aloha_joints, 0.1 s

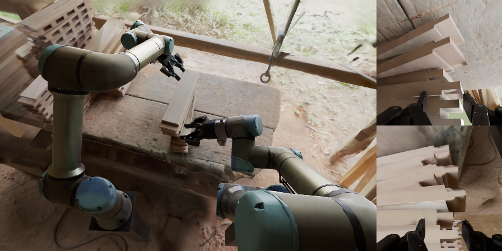R joints 87 -111 156 -155 -37 -66, 291 25 169, 24 78 -57, -96 30 0, 56. L joints 75 -50 70 -91 -143 116, 636 56 171, -40 -71 -58, 87 -49 0, 55. Camera -198 -3 939, 56 1 -83, 4 -100 1
[1.312, -0.869, 1.226, -1.584, -2.488, 2.016, 0.63, 1.511, -1.935, 2.729, -2.708, -0.654, -1.151, 0.64]

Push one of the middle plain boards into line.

[1.367, -0.870, 1.332, -1.750, -2.507, 1.930, 0.63, 1.359, -1.933, 2.733, -2.461, -0.614, -1.461, 0.63]
